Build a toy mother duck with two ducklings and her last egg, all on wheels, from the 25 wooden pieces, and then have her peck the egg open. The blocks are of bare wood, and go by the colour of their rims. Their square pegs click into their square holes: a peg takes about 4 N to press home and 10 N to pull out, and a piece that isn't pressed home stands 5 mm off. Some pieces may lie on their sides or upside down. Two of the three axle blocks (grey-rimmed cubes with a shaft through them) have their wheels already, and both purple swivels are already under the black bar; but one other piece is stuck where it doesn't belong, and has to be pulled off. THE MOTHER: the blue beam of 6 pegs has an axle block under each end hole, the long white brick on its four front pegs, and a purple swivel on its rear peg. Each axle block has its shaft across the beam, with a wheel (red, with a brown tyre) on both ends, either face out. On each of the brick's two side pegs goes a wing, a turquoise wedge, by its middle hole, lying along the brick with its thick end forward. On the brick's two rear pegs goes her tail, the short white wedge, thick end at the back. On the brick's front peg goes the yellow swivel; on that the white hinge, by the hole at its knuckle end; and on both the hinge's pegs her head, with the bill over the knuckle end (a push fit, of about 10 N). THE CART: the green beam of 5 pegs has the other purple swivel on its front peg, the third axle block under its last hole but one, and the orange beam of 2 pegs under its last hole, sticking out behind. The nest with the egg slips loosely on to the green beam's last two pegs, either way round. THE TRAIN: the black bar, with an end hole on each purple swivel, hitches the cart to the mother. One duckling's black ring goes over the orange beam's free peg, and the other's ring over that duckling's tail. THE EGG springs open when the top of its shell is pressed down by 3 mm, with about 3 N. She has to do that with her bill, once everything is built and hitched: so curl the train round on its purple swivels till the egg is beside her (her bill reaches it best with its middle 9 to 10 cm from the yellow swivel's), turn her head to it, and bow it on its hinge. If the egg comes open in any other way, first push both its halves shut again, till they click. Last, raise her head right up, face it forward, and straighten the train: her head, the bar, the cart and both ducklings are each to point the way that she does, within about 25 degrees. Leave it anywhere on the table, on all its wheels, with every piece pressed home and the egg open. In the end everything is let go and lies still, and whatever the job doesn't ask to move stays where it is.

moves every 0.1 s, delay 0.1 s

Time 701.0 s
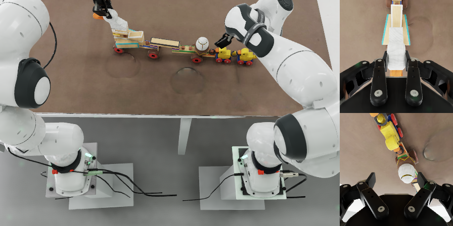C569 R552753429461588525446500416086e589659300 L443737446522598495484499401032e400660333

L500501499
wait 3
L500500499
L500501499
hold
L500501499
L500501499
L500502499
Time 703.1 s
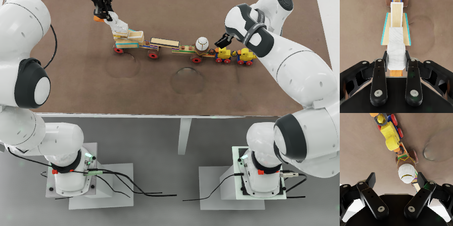C569 R552753429461588525446500416086e589659300 L442740446521598496484499401032e400660333

L499511497
L499511497
L499511497
L499511497
L499511497
L499511497
L499511497
L499511497
L499511497
L499514497497501501490
L499516496497501501490
L498519495496501501490
L498522495496501502490
L497525494496501502490
L497528494495501502490
L497528494495501502490
L497528494495501502490
L497528494495501502490
L497528494495501502490
L497528494495501502490
L497528494495501502490
L497528494495501502490
L497528494495501502490
R494500500500499500471 L499513497498500501490
R488500501500498500471 L501498500500500500490
R488500501500498500471
R474499503500496500485
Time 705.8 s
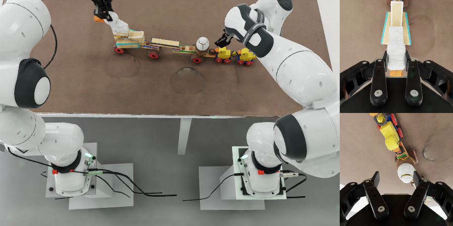C569 R552753429461588525446500416065e589659301 L443740446521598496484499401032e400660333

R462499505500495501500
R461500506500495501500
R455500508500494501500 L500499500500500500524
R452501509500494502500 L500499500500500500524
R448500510500493502500 L500499500500500500524
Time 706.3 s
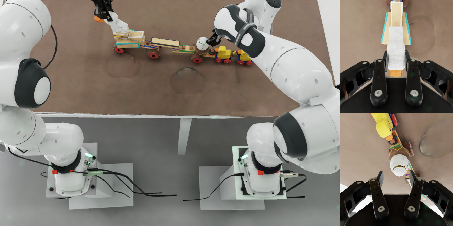C569 R541752430460589523451501413057e588658303 L443740446521598496484499401036e400660333

R459501508500495502500 L500499500500500500516
R458501509500494502500 L500496500
R456501509500494501500 L499494500
R450500509500493501500 L498491500
R459500508500494501500 L498491500
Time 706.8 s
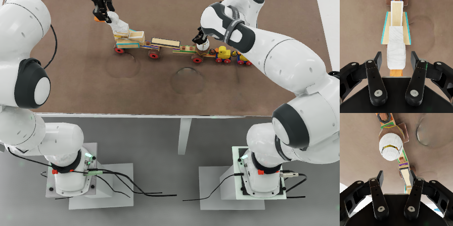C569 R526752432457588521458501409057e587657311 L443740446521598496484499401056e400660332

R457501508500494501500 L497485500
R456501509500494501500 L495480500
R450501509500493501500 L493475499
R459501508500494501500 L492479499
R457502508500494501500 L488480498
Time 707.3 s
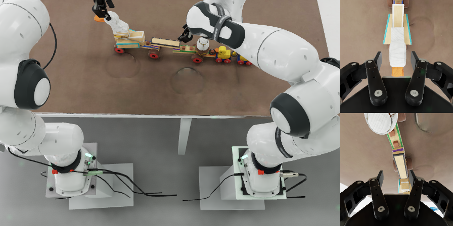C569 R511751433455587517465501406057e587657319 L443735446522598497484501401056e400660332

R455502509500494501500 L485483497
R449501509500493501500 L483482495
R457501507499494501500 L485486496
R455502507499494502500 L482494492
R454503509500494502500 L478503490
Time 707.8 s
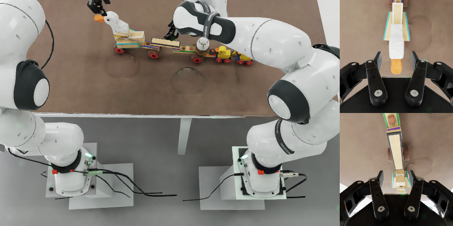C569 R497751435453587514472500404057e586659329 L440730446522598497485500401056e400660331

R452503508500494502500 L475509487
R458503507500495501500 L477510487
R462505506500495501500 L478513486
R468505506500496501500 L480514486
R471506505500496501500 L481515487
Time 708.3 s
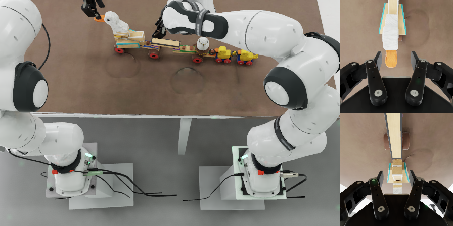C569 R485751437452587511478500402057e584661339 L434733444521598495486498401056e399659329

R474506504500497501500 L483514489
R477505503 L485511491
R480505503 L487509492
R482505502500498501500 L489507494
R484506502 L489507494
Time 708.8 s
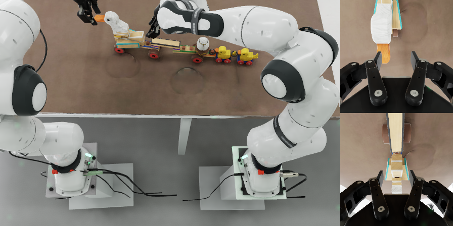C569 R479752438451587510481500402057e583663344 L429737441520598495485498401056e399659326

R485507502 L490506495
R486507502 L490506495
R487506501 L492504496
R489505501 L494502497
R491504500 L496500498
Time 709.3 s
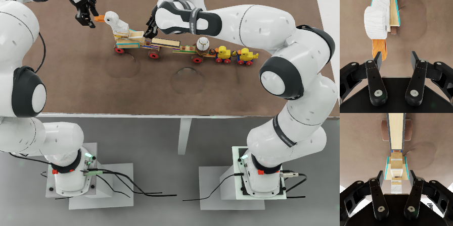C569 R476753438451586509482500402057e583664347 L427740439520598495485498401056e399659325

R492503500 L496499498
R493503500 L497499498
R493503500 L499499498
R495503501 L502499499
R498502501 L504499500
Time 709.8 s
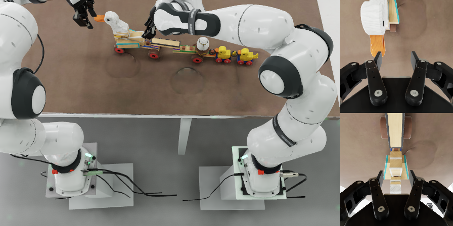C569 R474754438450586509482500402057e582664348 L425740439520598496484499401056e399659323

L504500500
R502500501 L503500501
R502499500 L502500501
hold
hold
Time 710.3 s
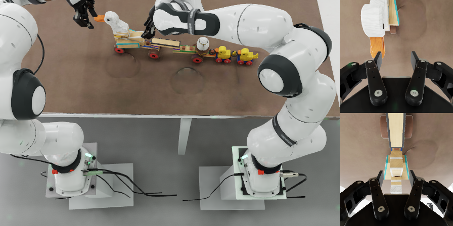C569 R474755439450586509482500402057e582665349 L426740439521598496484499401056e399659323

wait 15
R501501499
R501501499
R500504499 L499498501
R499506499 L498495501
R496513500 L496487502
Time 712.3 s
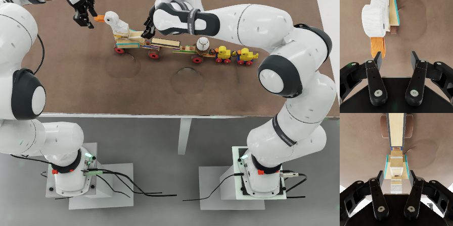C569 R474754439450586509482500402057e582665348 L426739439521598496484499401056e399659323

R493518501 L494479502
R490521502 L492473501
R487522505 L491471500
R486521506 L490473499
R487517507 L492482498
